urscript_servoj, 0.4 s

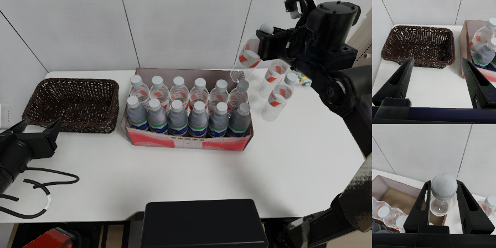R joints 13 101 -105 24 4 2, 428 -214 362, 92 27 -29, 28 -96 -2, 32. L joints -22 64 -73 38 19 -10, 231 294 297, 91 -2 -42, -2 -100 1, 65. Camera -16 -10 708, 49 -1 -87, -3 -100 0
servoj([0.2354, 1.7616, -1.8324, 0.4164, 0.0708, 0.0301]) # right
rq_move(166) # right
servoj([-0.3801, 1.1227, -1.2656, 0.6665, 0.3331, -0.1788]) # left
rq_move(73) # left

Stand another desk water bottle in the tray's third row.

servoj([0.3106, 1.8826, -1.8201, 0.3760, 0.0148, 0.0394]) # right
rq_move(255) # right
rq_move(70) # left
